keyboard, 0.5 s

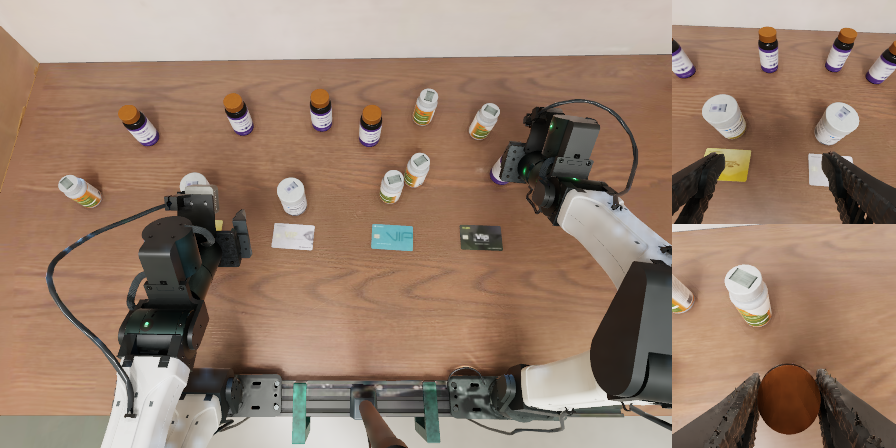R 347 686 383, 9 72 69, 99 0 -13, 40. L -209 614 226, 1 58 81, 100 0 -1, 69. Camera 788, -2 94 33, 100 2 0

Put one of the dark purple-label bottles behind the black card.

R> x40
